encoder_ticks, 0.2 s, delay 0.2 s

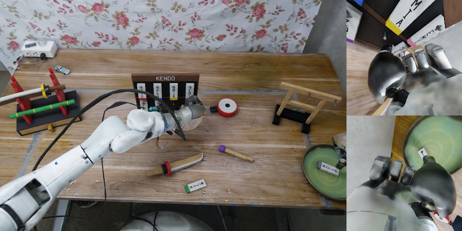R joints -94 -58 31 -113 -52 -5 46, 403 -570 93, -3 -8 -100, -93 37 0, 39, tips 29 -134 247, 29 -184 246, 29 -143 144, 51 -138 138, 63 -148 117. L joints 22 27 57 -97 142 -31 6, 612 -85 104, 93 1 -37, 0 -100 -2, 23, tips -42 153 228, -41 187 228, -14 157 133, 6 160 130, 24 168 117. Camera 32 -28 877, 57 0 -82, -1 -100 0
975,1385,2400,757,1459,1996,2575,39,29,-134,247,29,-184,246,29,-143,144,51,-138,138,63,-148,117,2295,2360,2692,948,3660,1696,2118,23,-42,153,228,-41,187,228,-14,157,133,6,160,130,24,168,117

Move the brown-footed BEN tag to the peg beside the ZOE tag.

975,1385,2400,757,1459,1996,2575,41,29,-135,247,29,-183,246,29,-143,144,51,-138,138,63,-148,117,2312,2375,2691,909,3655,1685,2099,5,-42,153,228,-41,187,228,-14,157,133,6,160,130,24,168,117
